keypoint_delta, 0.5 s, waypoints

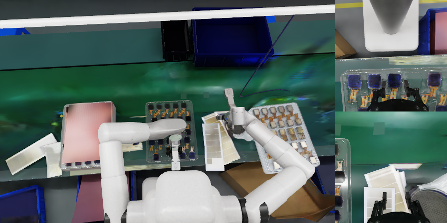R 320 1169 442, -3 94 34, 100 1 6, 43. L 41 1233 241, 2 97 -26, -100 0 -6, 42. Camera 1271, 0 93 38, 100 0 0

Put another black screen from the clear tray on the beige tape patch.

R500500500505500500496500500 L501521500496501499505501500
